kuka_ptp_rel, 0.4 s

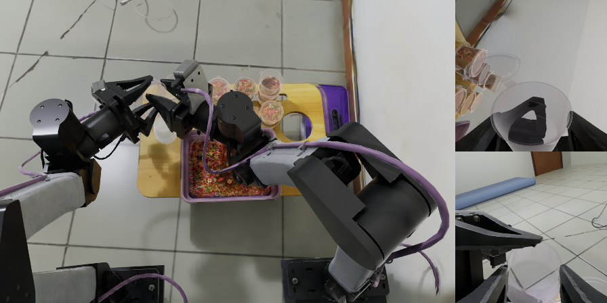R joints 37 110 42 64 -19 12, 359 110 174, 56 83 -6, 80 -55 -23, 39. L joints 4 90 24 53 50 -104, 360 125 170, 68 -72 -14, 38 18 91, 51. Camera 60 1 727, 30 -3 -95, -4 -100 2

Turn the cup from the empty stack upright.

R: GRIP(37.2)
L: PTP_REL {A1 0.04, A2 0.24, A3 -0.21, A4 0.71, A5 0.06, A6 0.00}
L: GRIP(42.8)
